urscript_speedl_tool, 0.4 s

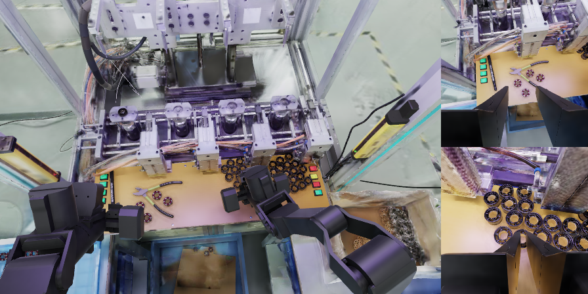R 89 790 282, -19 75 63, 96 0 29, 6. L -233 599 161, 3 79 61, 100 0 -5, 31. Camera 832, 1 89 45, 100 -1 0

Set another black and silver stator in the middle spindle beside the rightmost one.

speedl(in_tool([-0.019, 0.000, 0.035, 0.00, -0.01, 0.00]), a=5) # right
rq_move(255) # right
speedl(in_tool([0.000, 0.000, 0.000, 0.00, 0.00, 0.00]), a=5) # left
rq_move(162) # left
